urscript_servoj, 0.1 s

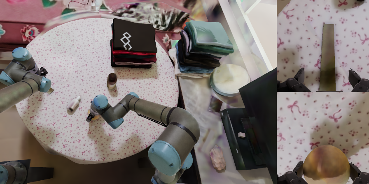R joints 132 -67 114 -148 -88 -13, 333 30 12, 10 14 -98, -83 56 -1, 87. L joints 68 -69 110 -131 -90 108, 555 377 20, 0 0 -100, 77 -64 0, 87. Camera -8 2 1128, 39 -24 -89, -10 -97 21
servoj([2.3056, -1.1731, 1.9938, -2.5764, -1.5413, -0.2236]) # right
rq_move(1) # right
servoj([1.1839, -1.1976, 1.9150, -2.2862, -1.5743, 1.8890]) # left
rq_move(3) # left

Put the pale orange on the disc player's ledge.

servoj([2.3047, -1.1663, 1.9975, -2.5839, -1.5413, -0.2233]) # right
rq_move(0) # left
